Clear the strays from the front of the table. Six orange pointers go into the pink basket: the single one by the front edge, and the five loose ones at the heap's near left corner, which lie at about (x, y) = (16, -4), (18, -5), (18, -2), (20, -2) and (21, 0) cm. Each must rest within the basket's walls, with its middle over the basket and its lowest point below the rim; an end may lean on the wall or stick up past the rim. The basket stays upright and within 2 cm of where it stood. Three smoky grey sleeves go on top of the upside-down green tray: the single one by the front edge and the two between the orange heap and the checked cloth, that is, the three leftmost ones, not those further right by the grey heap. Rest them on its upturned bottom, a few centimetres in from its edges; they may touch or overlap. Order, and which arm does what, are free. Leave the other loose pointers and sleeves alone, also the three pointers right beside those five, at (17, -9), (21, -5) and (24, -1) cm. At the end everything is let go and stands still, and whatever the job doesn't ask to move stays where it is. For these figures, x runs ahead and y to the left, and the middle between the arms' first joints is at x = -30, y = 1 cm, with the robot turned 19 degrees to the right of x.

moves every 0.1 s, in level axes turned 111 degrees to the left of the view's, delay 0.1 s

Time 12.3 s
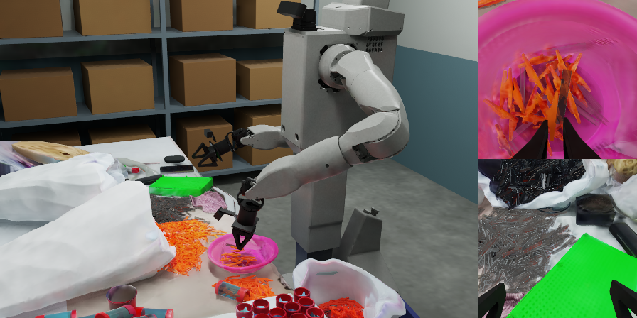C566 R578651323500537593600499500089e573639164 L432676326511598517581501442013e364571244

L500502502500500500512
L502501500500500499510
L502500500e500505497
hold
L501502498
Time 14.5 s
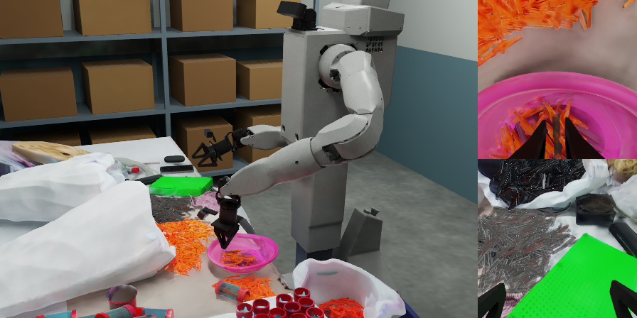C566 R578651323500537593600499500089e573639164 L443678335507599508568501427017e373574261

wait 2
L501505499
L501508499
L500509498
L501508499e502512496
L501506500e502513495
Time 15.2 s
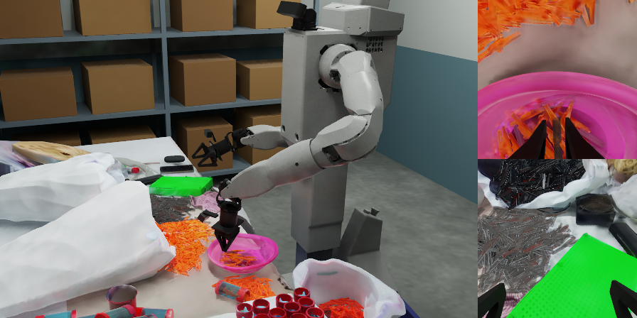C566 R578651323500537593600499500089e573639164 L442681335507599508568501427017e373575260

L500508496
L500508492498500500484
L501502498499500500484
L501501500500500500494
L501501500500500500494
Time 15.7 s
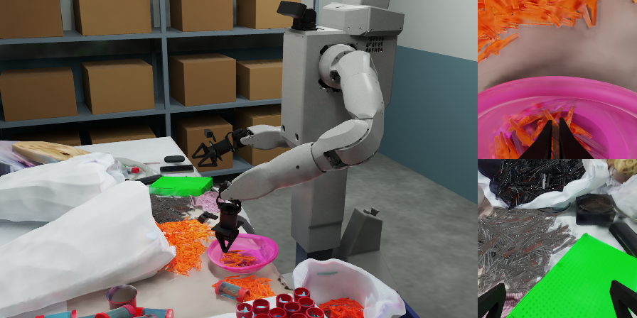C566 R578651323500537593600499500089e573639164 L443682335507599508568501427007e373577259

L501500500500500500494
hold
L499500501500502499494
L498499502501504499494
L497495503502504498494
L497491504503503497494
L496484502504502496494e491497485
L497479502504502496494e490497483
